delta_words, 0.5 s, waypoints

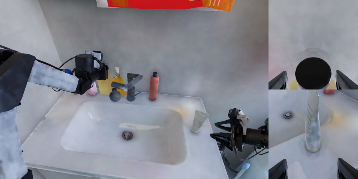R 329 486 335, -72 44 54, 60 0 80, 62. L -171 381 641, 13 26 96, 99 0 -14, 59. Camera 554, 0 63 77, 100 0 0

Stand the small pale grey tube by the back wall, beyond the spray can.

R left 39 down 10 away 30 tipaway 0 close 1 L left 19 up 11 near 48 tipaway 1 ccw 1 tipright 1 open 1
